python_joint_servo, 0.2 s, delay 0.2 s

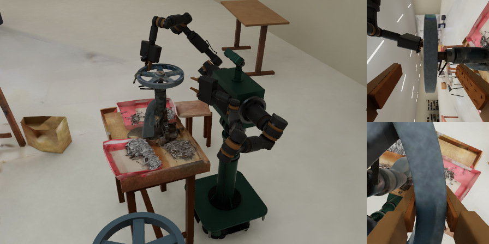R joints 47 78 152 62 131 -85 -161, 470 -249 427, 26 9 -96, 37 -93 1, 20. L joints -27 66 -2 -140 -16 53 -14, 286 18 425, 47 -88 2, 3 -1 -100, 55. Camera 872 1473 1243, -28 -78 -56, -94 34 0
right.servo_j([0.825, 1.355, 2.645, 1.078, 2.285, -1.486, -2.807])
right.gripper.move(0.020)
left.servo_j([-0.474, 1.158, -0.029, -2.445, -0.281, 0.924, -0.236])
left.gripper.move(0.055)

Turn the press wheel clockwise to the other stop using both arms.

right.servo_j([0.809, 1.357, 2.660, 1.062, 2.277, -1.490, -2.850])
right.gripper.move(0.015)
left.gripper.move(0.054)
